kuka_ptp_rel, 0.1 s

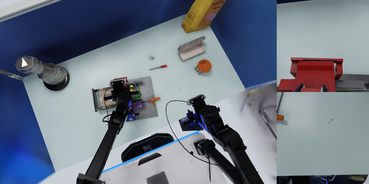R joints 8 55 60 -67 3 7, 222 -282 196, 48 -1 -88, -1 -100 0, 35. L joints -39 117 88 -10 -21 -20, 470 -9 122, 77 -18 -61, -20 -98 4, 20. Camera 284 -35 968, 14 -6 -99, -37 -93 0

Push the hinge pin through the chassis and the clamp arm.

R: GRIP(35.4)
L: PTP_REL {A1 0.10, A2 -0.21, A3 -0.40, A4 0.50, A5 0.27, A6 0.25}
L: GRIP(0.0)
